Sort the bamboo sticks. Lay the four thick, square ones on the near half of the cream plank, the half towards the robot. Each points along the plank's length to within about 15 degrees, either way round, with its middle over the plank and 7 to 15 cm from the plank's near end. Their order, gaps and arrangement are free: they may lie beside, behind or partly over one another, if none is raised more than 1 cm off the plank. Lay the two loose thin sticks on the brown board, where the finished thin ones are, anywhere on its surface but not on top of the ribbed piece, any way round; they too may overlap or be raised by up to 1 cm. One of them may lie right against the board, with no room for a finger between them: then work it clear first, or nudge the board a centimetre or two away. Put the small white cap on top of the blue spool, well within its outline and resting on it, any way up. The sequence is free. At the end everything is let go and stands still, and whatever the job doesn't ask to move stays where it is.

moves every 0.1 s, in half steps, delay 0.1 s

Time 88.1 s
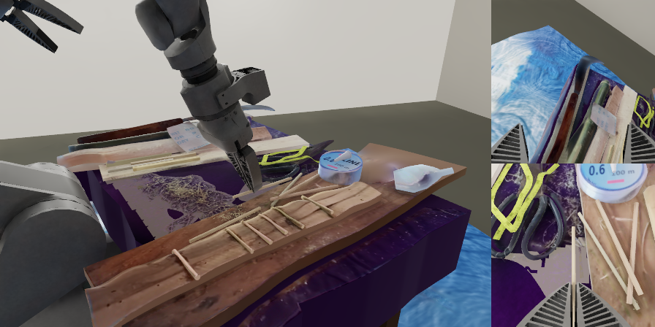C524 R501587414534591524557501418004e461444336 L397527476565564541573463443119e283490390

R505474499
R504474498
R504474498
R504474498
R507474497
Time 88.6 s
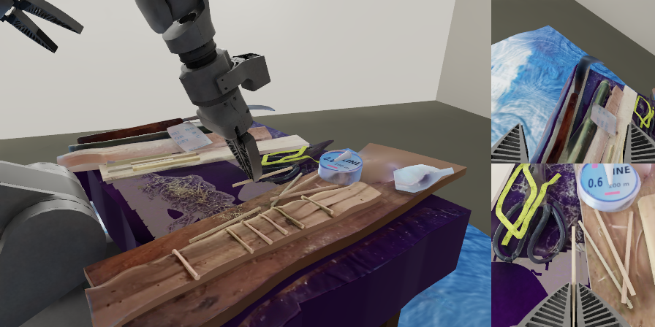C524 R501581414534591525557501418004e462440335 L397527476565564541573463443119e283490390

R507482497
R505492496
R503498495
R503498495
R505498496
R504498498
R502500497
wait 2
R502502485498500499500e502498492
R499506448495498497500e504494470
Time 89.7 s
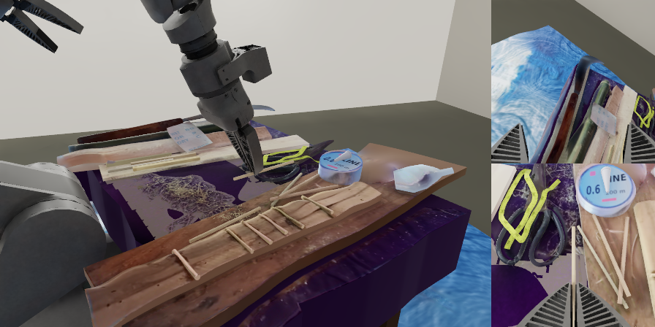C524 R501578414534591524556501417004e462438333 L397527476565564541573463443119e283490390

R488508408493492496500e506488440
R471508385494490494500e503484413
R450502386499492497500e497484400
R429494406503494502500e489486398
R422484432507494504500e484488406
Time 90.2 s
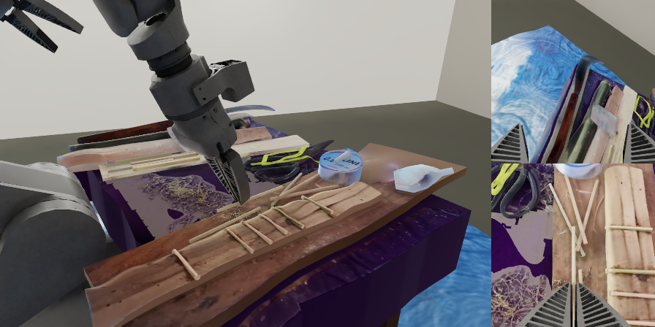C524 R493581389535591522562495422004e463435317 L397527476565564541573463443119e283490390

R429480459510496503500e483490424
R454482484508500502500e487494452
R483488501e494498480
R500494504
R503496507
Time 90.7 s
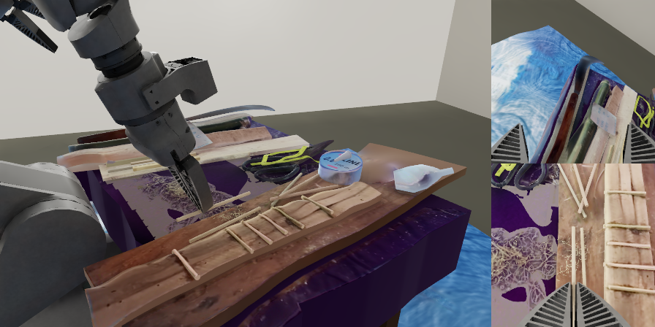C524 R480578381532591526564500423004e460433303 L397527476565564541573463443119e283490390

R502496508
R502496508
R502496508
R501496505
R501498505
R501498503
hold
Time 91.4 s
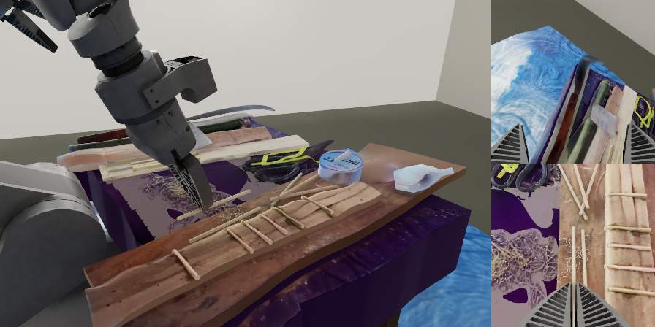C524 R480578381532591527564500423004e460433303 L397527476565564541573463443119e283490390

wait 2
R503510499500496500500
R504520498
R501518494
R494518494e492522486
R495518497e490526485
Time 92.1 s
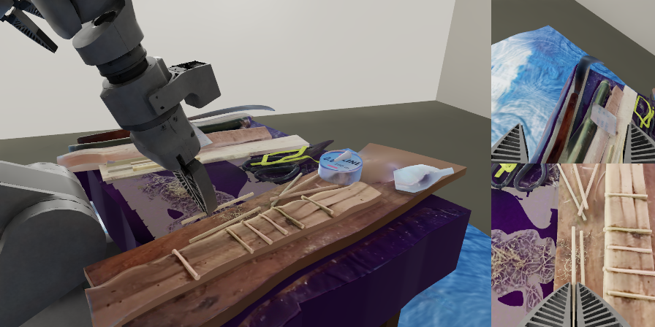C524 R482579382533590528565500424004e460435303 L397527476565564541573463443119e283490390

R492526486
R495526490
R496520495
R494516499
R495510501
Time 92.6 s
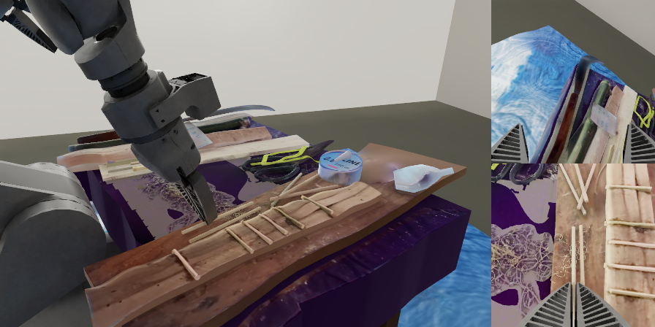C524 R482584381532591527565499424004e459439302 L397527476565564541573463443119e283490390

R496508502
R498506503e495512492
R496506502e495512490
R495510490499498502508
R496508491499498502508
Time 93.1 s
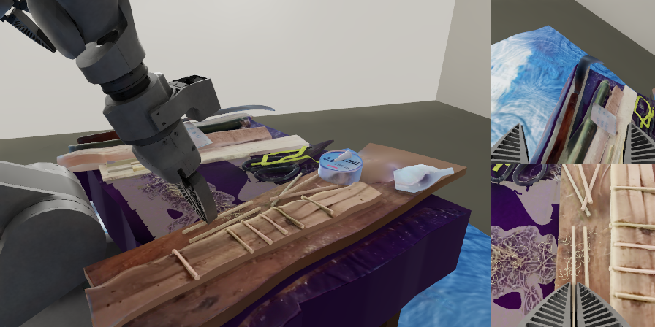C524 R482584382532590528565500424004e458441302 L397527476565564541573463443119e283490390

R497504493499500502505
R494504494
R496504495
R498504496
R497492498
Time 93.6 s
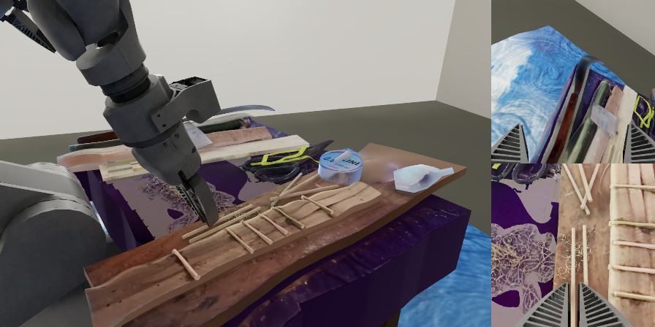C524 R481585382532590528566500425010e458441301 L397527476565564541573463443119e283490390

R498482499
R501476498500500500515
R504478498500500500515
R503478499500500500523
R503478499501500498517
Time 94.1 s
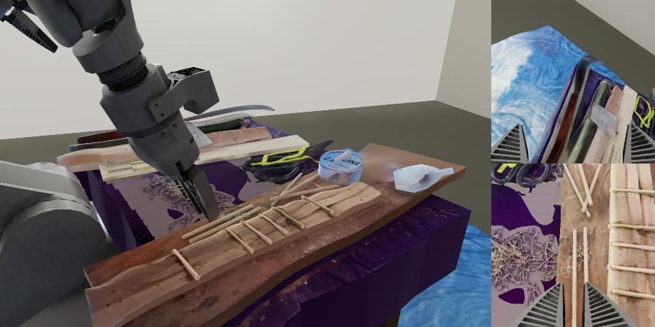C524 R481581382531591528566501425026e458439300 L397527476565564541573463443119e283490390

R503488499499502497509
R504494500
R503496502
R501496505
R502496504
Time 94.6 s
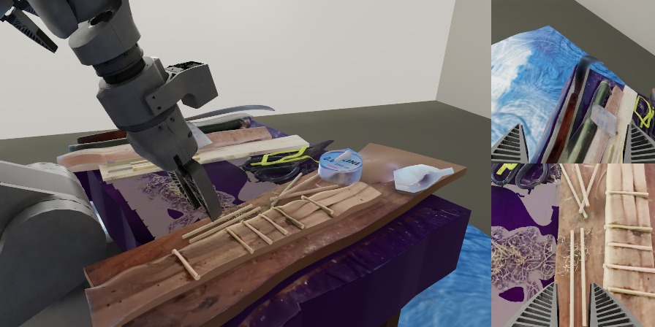C524 R481579380532591527566500425038e458437299 L397527476565564541573463443119e283490390

R504496505
R502498504
R502498504
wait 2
R502470492499500502500e494482480
R500404481499502502500e474454438
R489352484e454444407
R487364499503498499500e454462418
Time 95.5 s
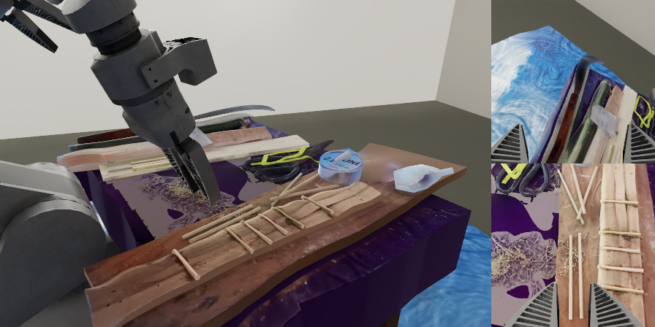C524 R480568379531591526565500424038e456433293 L397527476565564541573463443119e283490390

R496426507e472484457
R503478502
hold
hold
hold
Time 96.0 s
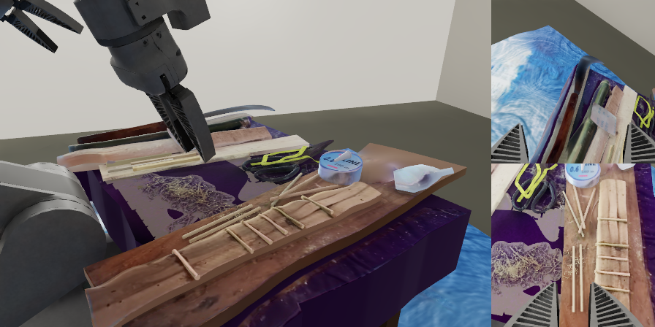C524 R479555379532591528566501424038e450429284 L397527476565564541573463443119e283490390

hold
hold
hold
hold
hold
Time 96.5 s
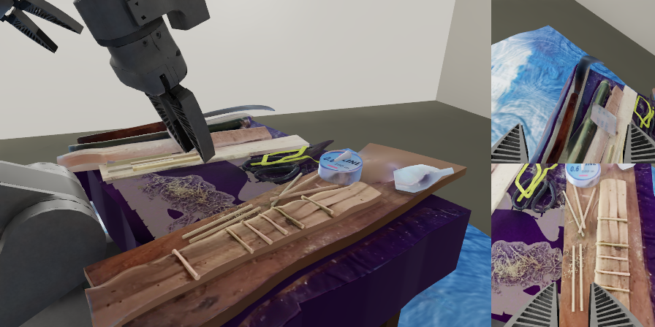C524 R479555379532591528566500425038e450429284 L397527476565564541573463443119e283490390

hold
hold
hold
hold
hold
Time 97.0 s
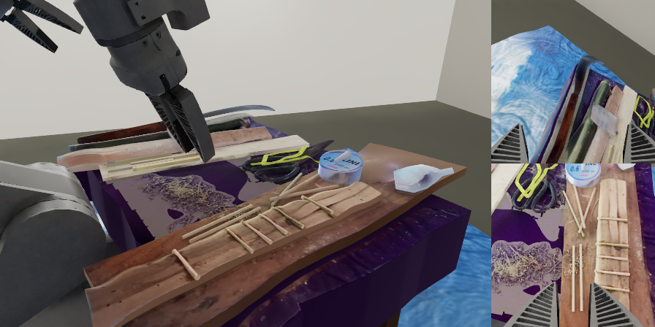C524 R479555379532591528566500425038e450429284 L397527476565564541573463443119e283490390

done
